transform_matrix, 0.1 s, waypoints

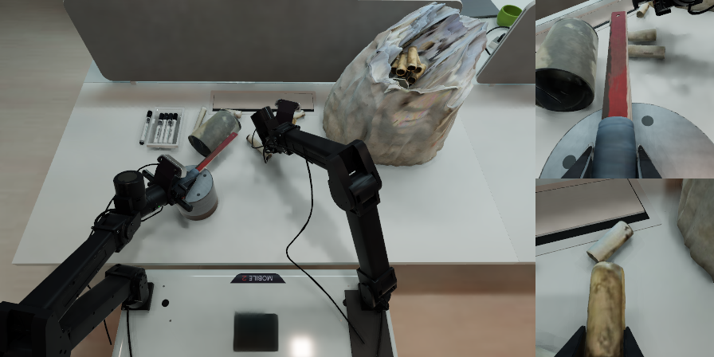R 503 -98 70, 73 -30 -61, -34 -94 6, 22. L 281 184 132, 73 -55 -42, -61 -79 -4, 26. Camera -158 -18 879, 51 -1 -86, 0 -100 1
right matrix: 0.593 -0.342 0.729 0.503 -0.168 -0.938 -0.303 -0.098 0.787 0.058 -0.614 0.070; gripper: 0.022
left matrix: 0.308 -0.615 0.726 0.281 -0.285 -0.788 -0.546 0.184 0.908 -0.039 -0.418 0.132; gripper: 0.026

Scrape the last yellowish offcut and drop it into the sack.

right matrix: 0.696 -0.006 0.718 0.467 0.107 -0.988 -0.112 -0.058 0.710 0.155 -0.687 0.093; gripper: 0.000
left matrix: 0.338 -0.637 0.692 0.273 -0.288 -0.771 -0.568 0.180 0.896 -0.007 -0.445 0.123; gripper: 0.000
